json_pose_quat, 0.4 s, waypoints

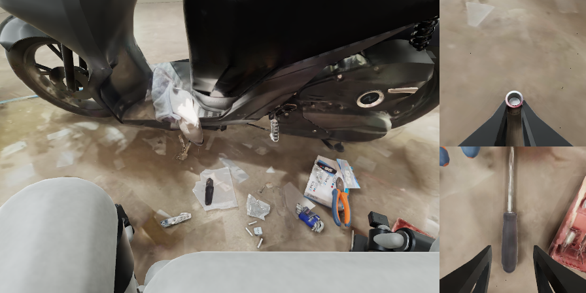R 281 -361 61, 23 -11 -97, -40 -92 1, 40. L 449 468 19, 70 50 -51, 58 -81 1, 13. Base. Camera 63 60 752, 70 0 -72, 0 -100 0
{"right": {"position": [0.281, -0.361, 0.061], "rotation": [0.031, 0.971, -0.201, 0.125], "gripper": 0.040}, "left": {"position": [0.449, 0.468, 0.019], "rotation": [0.149, -0.826, -0.266, -0.474], "gripper": 0.013}, "base": [0.000, 0.000, 0.000]}

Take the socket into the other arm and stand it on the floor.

{"right": {"position": [0.283, -0.362, 0.050], "rotation": [0.029, 0.972, -0.200, 0.123], "gripper": 0.042}, "left": {"position": [0.445, 0.474, 0.014], "rotation": [0.156, -0.825, -0.266, -0.474], "gripper": 0.007}}
